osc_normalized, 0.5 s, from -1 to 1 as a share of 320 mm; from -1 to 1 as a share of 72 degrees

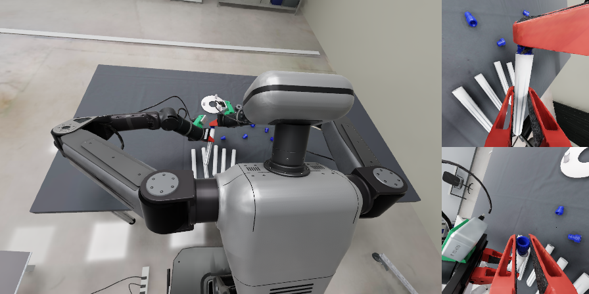R 410 94 166, 34 66 -67, 34 -75 -56, 20. L 341 112 136, 7 -70 -71, -37 -68 63, 18. Camera -110 193 850, 50 -15 -85, -8 -99 13

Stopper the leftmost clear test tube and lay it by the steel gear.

[-0.003, -0.019, -0.011, 0.031, 0.065, -0.067, 1.00, 0.000, 0.001, 0.001, 0.001, -0.003, 0.002, 1.00]
